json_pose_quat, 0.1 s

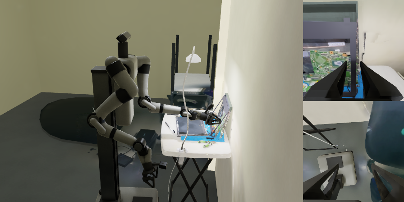R 232 -267 -90, 35 -5 -94, -13 -99 0, 89. L 652 130 124, 97 -10 -24, -10 -99 -1, 35. Base. Camera 304 -1558 876, -6 94 -34, 100 7 0
{"right": {"position": [0.232, -0.267, -0.090], "rotation": [0.011, 0.982, -0.066, 0.178], "gripper": 0.089}, "left": {"position": [0.652, 0.130, 0.124], "rotation": [0.030, 0.787, -0.042, 0.615], "gripper": 0.035}, "base": [0.000, 0.000, 0.000]}

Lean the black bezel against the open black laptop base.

{"left": {"position": [0.649, 0.134, 0.133], "rotation": [0.027, 0.783, -0.037, 0.621], "gripper": 0.036}}
